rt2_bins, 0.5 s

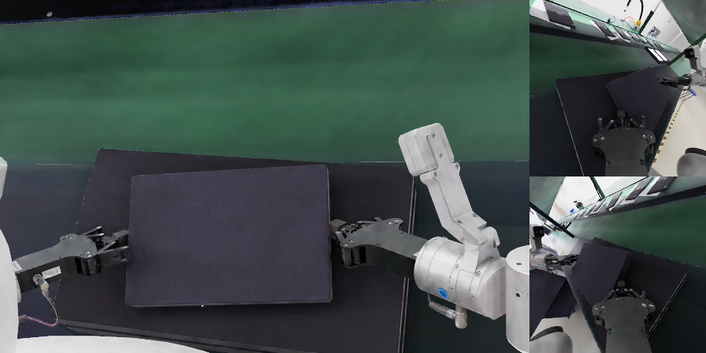R 324 -105 112, 46 77 -45, 59 -64 -50, 0. L 306 160 112, 55 -70 -46, -49 -72 49, 0. Camera 4 -195 859, 45 21 -87, 10 -98 -19

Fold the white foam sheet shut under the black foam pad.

0 130 106 130 128 128 128 255 127 151 130 128 128 128 255
